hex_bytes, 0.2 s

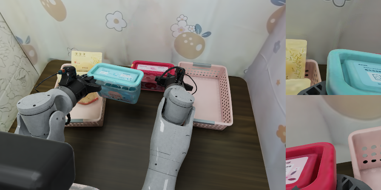R 114 613 509, 7 43 90, 96 23 -19, 4. L -184 513 430, 30 41 86, 95 -17 -25, 2. Camera 703, -1 83 56, 100 2 0

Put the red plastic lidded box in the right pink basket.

8AF7D27AF804811814FFF800800800800800800FFF
